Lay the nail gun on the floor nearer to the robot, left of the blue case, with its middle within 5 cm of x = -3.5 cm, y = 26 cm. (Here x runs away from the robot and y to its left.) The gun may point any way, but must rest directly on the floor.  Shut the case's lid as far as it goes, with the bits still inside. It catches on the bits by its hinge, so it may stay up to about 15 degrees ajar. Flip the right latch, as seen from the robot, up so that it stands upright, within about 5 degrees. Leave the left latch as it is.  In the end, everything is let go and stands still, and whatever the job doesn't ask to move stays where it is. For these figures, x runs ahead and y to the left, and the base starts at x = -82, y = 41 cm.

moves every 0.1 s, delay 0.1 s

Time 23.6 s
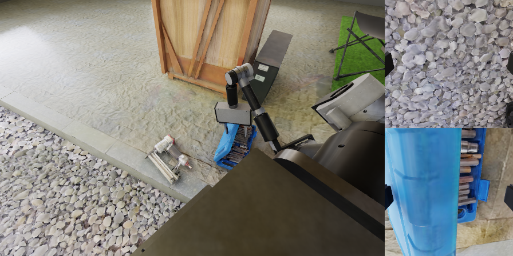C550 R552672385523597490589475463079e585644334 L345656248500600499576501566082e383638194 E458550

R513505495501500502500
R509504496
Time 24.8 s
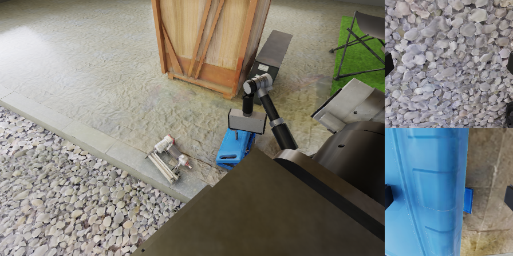C550 R564679380516598492591482462079e598646321 L345656248500600499576501566082e383638194 E458550

R509511495500500501500
R507507496
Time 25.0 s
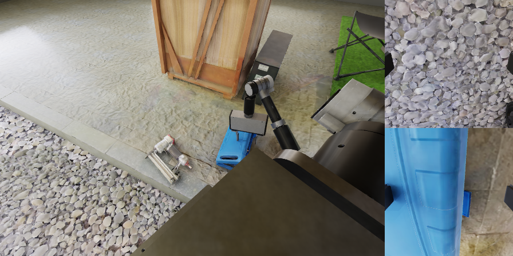C550 R566681379516598493591482462079e600646320 L345656248500600499576501566082e383638194 E458550

R507508497
R507510497
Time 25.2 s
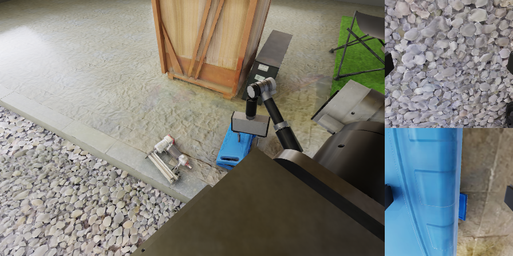C550 R568682379516599493591483462079e601646318 L345656248500600499576501566082e383638194 E458550

R507511496
R505509497
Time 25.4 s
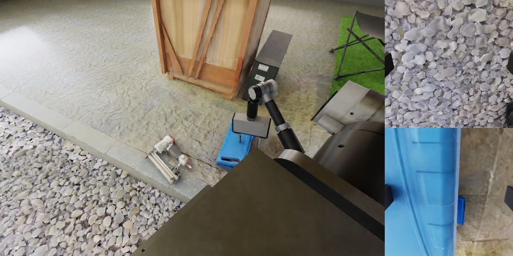C550 R569684378516599493591483462079e603646316 L345656248500600499576501566082e383638194 E458550

R504508498
R503508498e508498496
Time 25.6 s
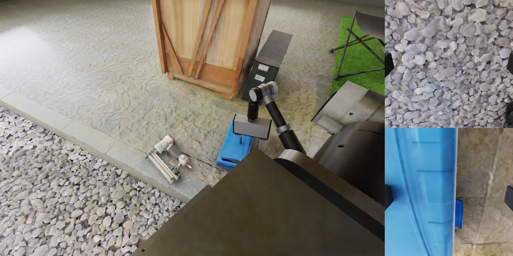C550 R570686378515599493591483462079e604646315 L345656248500600499576501566082e383638194 E458550

R503508498e508498496
R503505499
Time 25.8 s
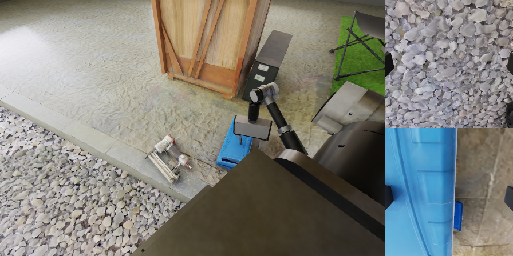C550 R570687378515599494591484462079e605645314 L345656248500600499576501565082e383638194 E458550

R501502499
R500495500
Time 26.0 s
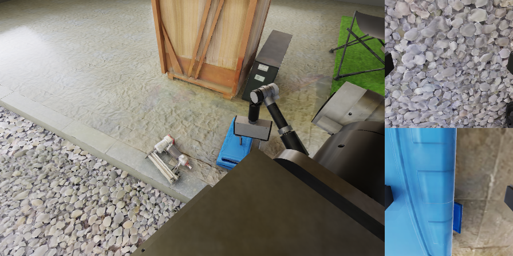C550 R571687378515599494591484463079e605645314 L345656248500600499576501566082e383638194 E458550

R500489500
R500492500
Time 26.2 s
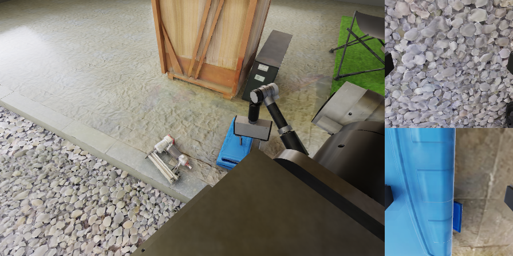C550 R571687378515599493591484462079e605645314 L345656248500600499576501566082e383638194 E458550

R501492500501500500460
R501488500501500500460
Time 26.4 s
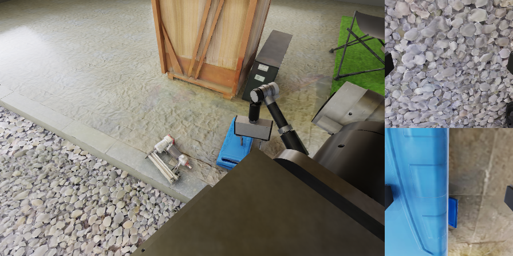C550 R571686376516598492591483462067e605645314 L345656248500600499576501566082e383638194 E458550

R500492501500500500460
R504493503500500500460
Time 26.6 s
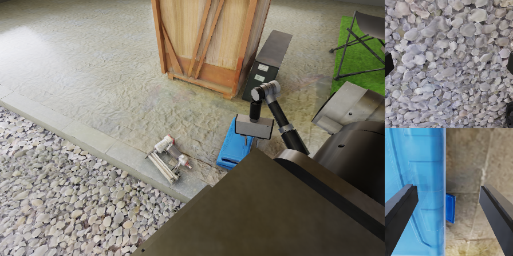C550 R571683376516598493591483462034e606645315 L345656248500600499576501566082e383638194 E458550

R508491503500500500474
R506494502500500500494
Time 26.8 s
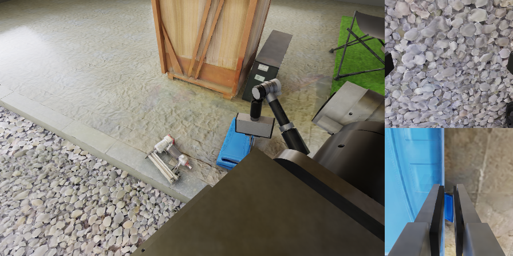C550 R572682377516598493591483462006e606645316 L345656248500600499576501566082e383638194 E458550

R502498501
hold
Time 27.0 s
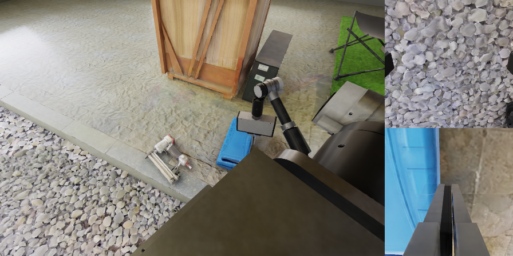C550 R573681378516599493591483462000e607644317 L345656248500600499576501566082e383638194 E458550

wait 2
R510504517500500502500e505497505
R534511553502499508500e515490513
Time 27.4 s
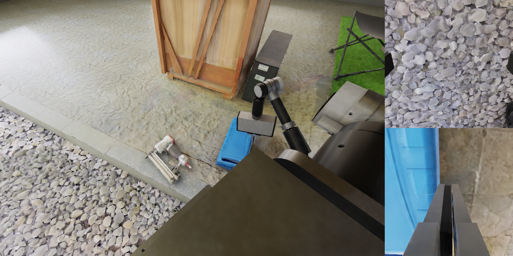C550 R574681379515599493591484462000e607644317 L345656248500600499576501566082e383638194 E458550

R556512577506500513500e524484518
R552506562506502511500e521485515
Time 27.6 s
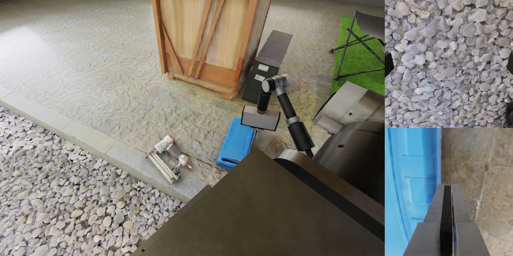C550 R581683393507600496593492464000e610641320 L345656248500600499576501566082e383638194 E458550

R526501526502502505500e510493507
R505500505
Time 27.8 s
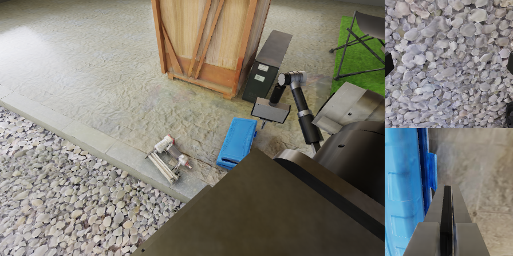C550 R590684403501600500592499462000e614639323 L345656248500600499576501566082e383638194 E458550

hold
hold
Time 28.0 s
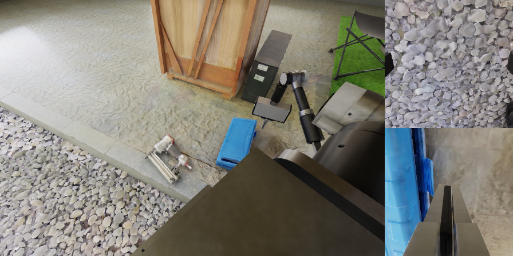C550 R592684404500600500592500461000e615638324 L345656248500600499576501566082e383638194 E458550

hold
R500506498
R499512497
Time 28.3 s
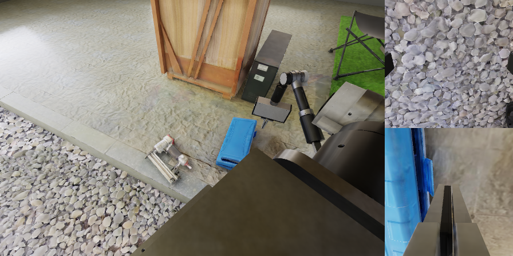C550 R592684404500600500592500461000e615638324 L345656248500600499576501566082e383638194 E458550

R498514496
R498512496500501499500
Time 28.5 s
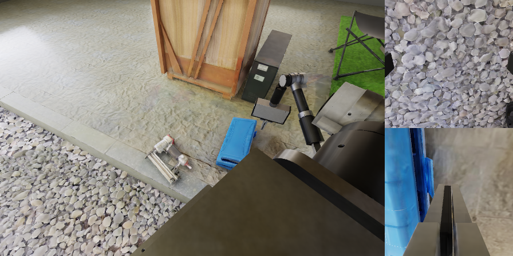C550 R591686404499600500592501461000e614639323 L345656248500600499576501566082e383638194 E458550

R498513497
R498514498
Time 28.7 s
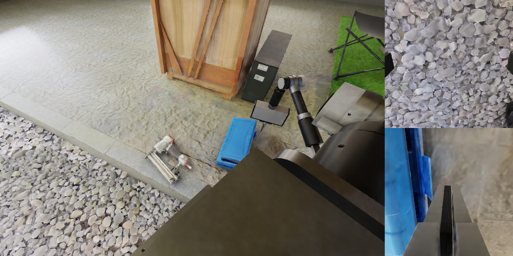C550 R591689403500600500592500461000e614640321 L345656248500600499576501566082e383638194 E458550

R499512498
R499512499
